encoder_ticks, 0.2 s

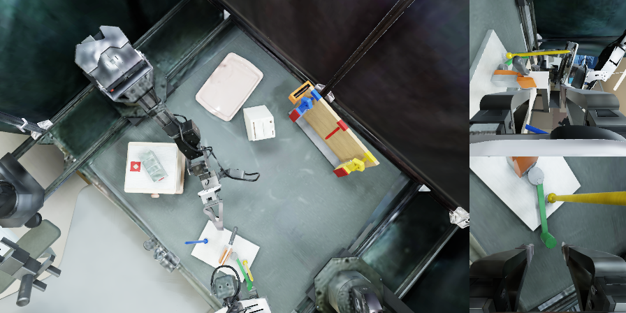R joints 48 6 24 -13 71 79, -202 -235 83, 30 3 -95, 87 -41 26, 35. L joints -3 22 37 26 -56 -103, -117 -48 139, -42 -90 -10, -6 -8 100, 30. Camera -29 -15 885, 11 10 -99, 69 -72 0
2597,2117,2327,1896,2851,2950,35,2016,2303,2463,2349,1412,881,30

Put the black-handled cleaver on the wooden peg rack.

2598,2115,2330,1896,2850,2951,35,2005,2366,2446,2292,1356,933,30
